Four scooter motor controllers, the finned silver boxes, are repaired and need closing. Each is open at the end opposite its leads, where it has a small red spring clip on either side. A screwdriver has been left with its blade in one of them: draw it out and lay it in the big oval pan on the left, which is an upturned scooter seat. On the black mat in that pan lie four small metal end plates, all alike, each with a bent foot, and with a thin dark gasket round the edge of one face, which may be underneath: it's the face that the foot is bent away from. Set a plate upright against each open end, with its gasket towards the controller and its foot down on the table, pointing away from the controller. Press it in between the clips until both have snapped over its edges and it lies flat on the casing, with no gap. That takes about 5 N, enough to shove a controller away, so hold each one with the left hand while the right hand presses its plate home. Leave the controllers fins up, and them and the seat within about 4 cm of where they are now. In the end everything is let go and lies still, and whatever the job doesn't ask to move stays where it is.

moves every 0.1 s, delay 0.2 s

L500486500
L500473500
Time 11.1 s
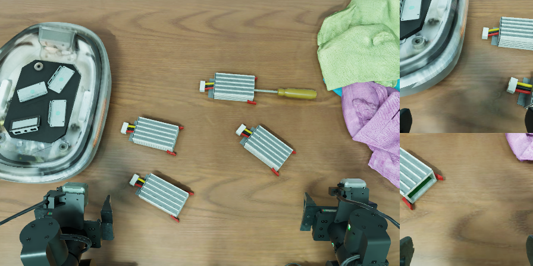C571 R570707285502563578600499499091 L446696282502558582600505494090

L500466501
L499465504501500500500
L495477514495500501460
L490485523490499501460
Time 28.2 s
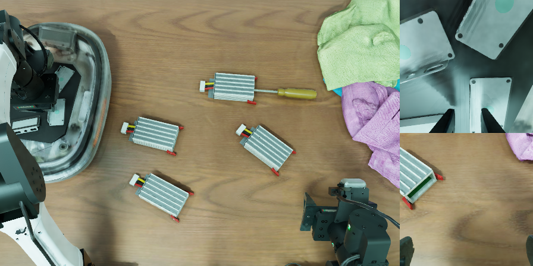C571 R570707285502563578600499499091 L419702332500600499600500504021

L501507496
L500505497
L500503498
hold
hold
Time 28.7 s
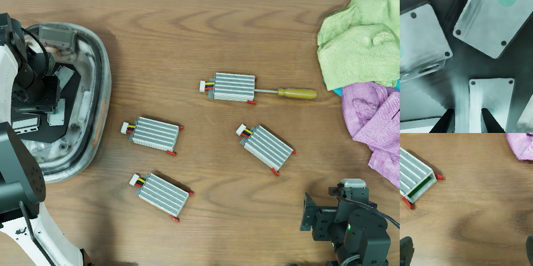C571 R570707285502563578600499499091 L419704331500600498600500505021

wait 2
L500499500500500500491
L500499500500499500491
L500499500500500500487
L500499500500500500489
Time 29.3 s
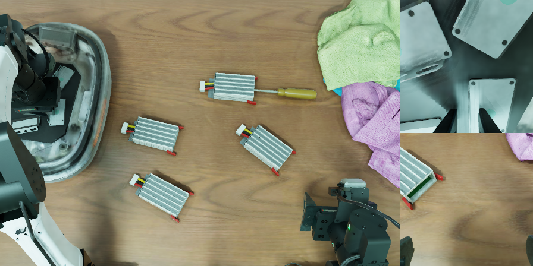C571 R570707285501563578600499499091 L419704331500600498600500505015

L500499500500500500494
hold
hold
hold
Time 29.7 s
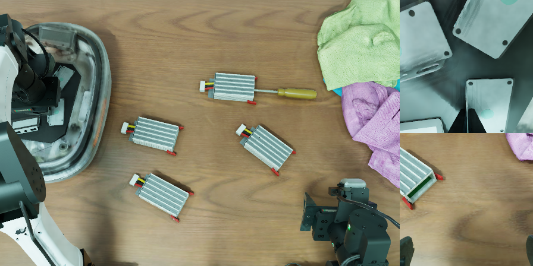C571 R570707285501563578600499499091 L419704331500600498600500505002

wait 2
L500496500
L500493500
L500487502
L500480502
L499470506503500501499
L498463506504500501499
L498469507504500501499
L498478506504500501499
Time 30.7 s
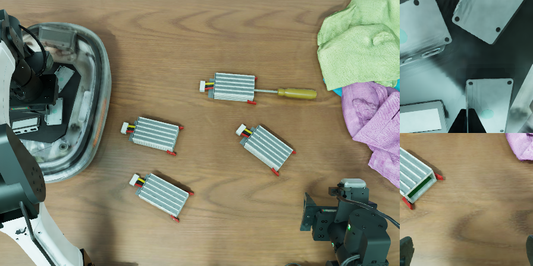C571 R570707285501563578600499499091 L420699330501600496600499505002

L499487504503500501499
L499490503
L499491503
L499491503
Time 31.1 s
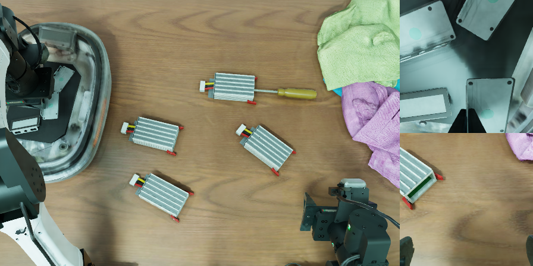C571 R570707285501563578600499499091 L419695331501600497600500505002

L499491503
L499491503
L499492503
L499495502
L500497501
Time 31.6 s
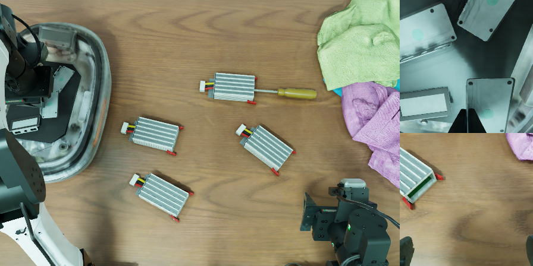C571 R570707285501563578600499499091 L419694331500600498600500505002

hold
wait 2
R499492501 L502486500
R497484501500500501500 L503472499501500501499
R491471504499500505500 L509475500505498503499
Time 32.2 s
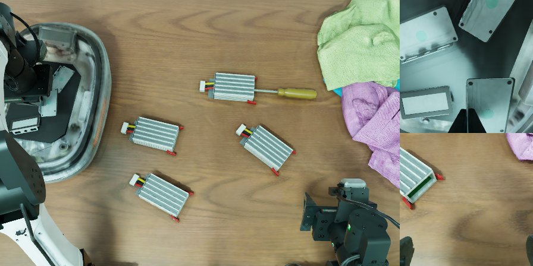C571 R570707285502563578600499499091 L419692331500600498600500505002

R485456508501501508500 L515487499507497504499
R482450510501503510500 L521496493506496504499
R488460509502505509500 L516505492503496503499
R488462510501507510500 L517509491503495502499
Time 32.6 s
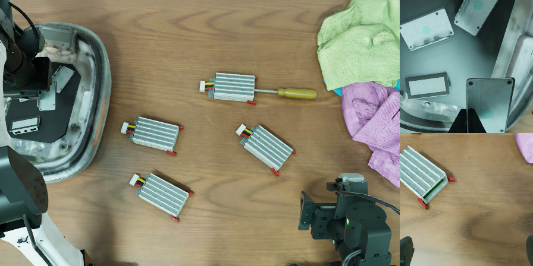C571 R567702285497566575600502502091 L422683331497600504600503506002

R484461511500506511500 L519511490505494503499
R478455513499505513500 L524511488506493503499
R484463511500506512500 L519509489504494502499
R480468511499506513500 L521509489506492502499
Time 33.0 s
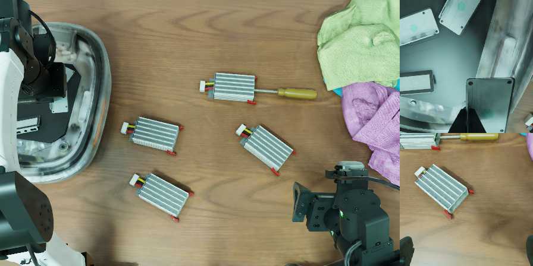C571 R559690287490568573599512502091 L429682329493599514599506510002

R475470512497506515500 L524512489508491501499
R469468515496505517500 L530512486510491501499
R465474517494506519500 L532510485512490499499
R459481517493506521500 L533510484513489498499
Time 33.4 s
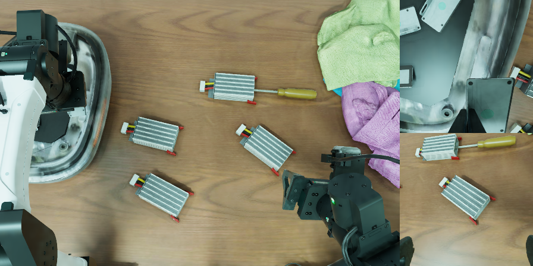C571 R552682291484570570597524499091 L438682327490596526599507515002

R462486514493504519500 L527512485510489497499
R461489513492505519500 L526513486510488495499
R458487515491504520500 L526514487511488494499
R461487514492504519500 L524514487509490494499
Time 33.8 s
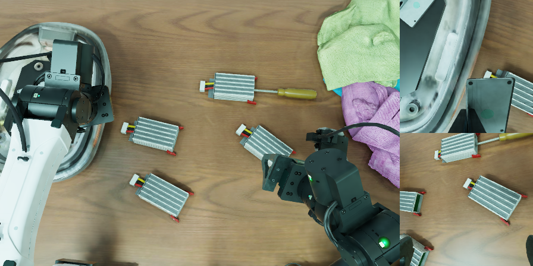C571 R541680296476573564592538492091 L450681323490590542598500522002

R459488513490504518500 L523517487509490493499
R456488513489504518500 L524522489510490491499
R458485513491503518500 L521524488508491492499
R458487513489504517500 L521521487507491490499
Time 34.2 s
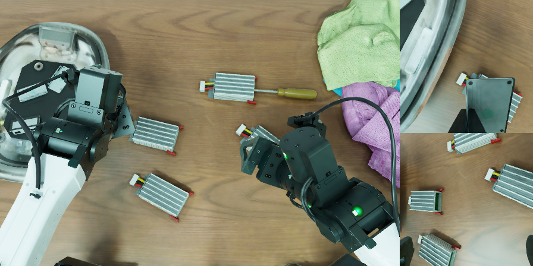C571 R530681300468576556585549483091 L461681320494582556595488527002

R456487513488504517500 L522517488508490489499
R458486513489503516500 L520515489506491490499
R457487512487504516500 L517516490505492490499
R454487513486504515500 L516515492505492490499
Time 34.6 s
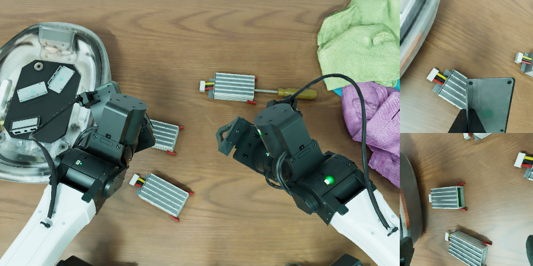C571 R518680305459578548577557472091 L471683317502575566591472529002

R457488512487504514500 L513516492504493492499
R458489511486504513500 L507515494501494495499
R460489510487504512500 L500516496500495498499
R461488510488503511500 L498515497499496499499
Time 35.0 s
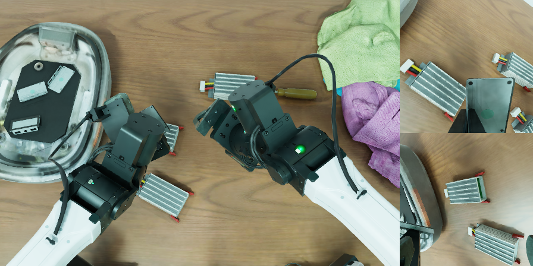C571 R508680309453579540570560461091 L478683315507569572586459530002

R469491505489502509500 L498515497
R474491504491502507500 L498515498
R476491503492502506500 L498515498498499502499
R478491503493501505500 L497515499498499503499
